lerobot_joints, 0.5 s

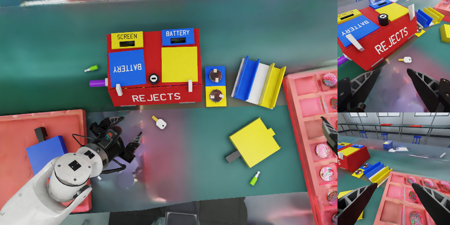R joints -104 -73 139 -113 -12 36 77, 356 -407 171, 76 31 -57, 37 -93 -1, 82. L joints 107 -26 -74 -131 -52 45 6, 327 159 91, 47 -40 -79, -64 -77 0, 67. Camera 301 -1 868, 9 5 -99, 0 -100 -5
{"right_j1.pos": -104.1, "right_j2.pos": -72.7, "right_j3.pos": 139.0, "right_j4.pos": -112.7, "right_j5.pos": -12.1, "right_j6.pos": 36.4, "right_j7.pos": 77.2, "right_grip.pos": 100, "left_j1.pos": 106.9, "left_j2.pos": -26.0, "left_j3.pos": -74.0, "left_j4.pos": -131.1, "left_j5.pos": -51.9, "left_j6.pos": 44.6, "left_j7.pos": 5.8, "left_grip.pos": 81}

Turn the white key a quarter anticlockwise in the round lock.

{"right_j1.pos": -107.0, "right_j2.pos": -55.7, "right_j3.pos": 119.8, "right_j4.pos": -121.2, "right_j5.pos": 2.0, "right_j6.pos": 41.6, "right_j7.pos": 62.1, "right_grip.pos": 100, "left_j1.pos": 106.9, "left_j2.pos": -26.0, "left_j3.pos": -74.0, "left_j4.pos": -131.2, "left_j5.pos": -51.9, "left_j6.pos": 44.6, "left_j7.pos": 5.9, "left_grip.pos": 82}
